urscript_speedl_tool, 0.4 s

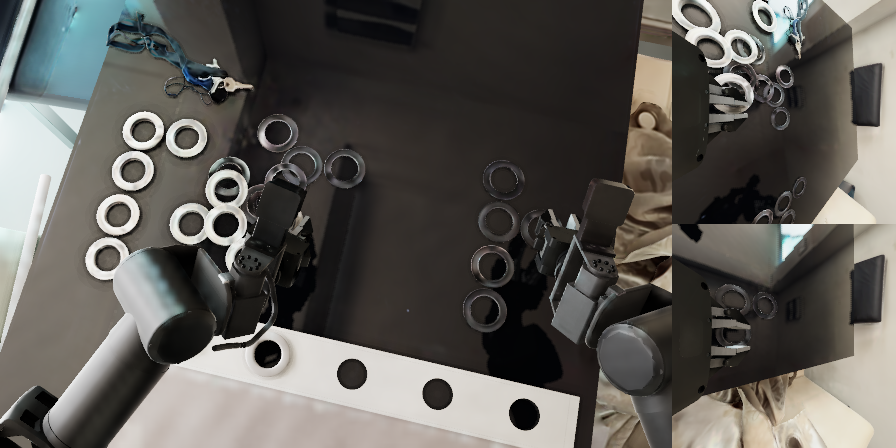R 329 906 240, 15 75 65, 97 0 -23, 28. L -58 905 237, 26 75 61, 91 1 -40, 13. Camera 968, 0 97 25, 100 0 0

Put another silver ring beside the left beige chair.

speedl(in_tool([0.077, -0.185, -0.110, 0.43, -0.02, -0.47]), a=5) # right
rq_move(183) # right
speedl(in_tool([0.058, -0.181, -0.126, 0.42, -0.01, -0.46]), a=5) # left
rq_move(255) # left
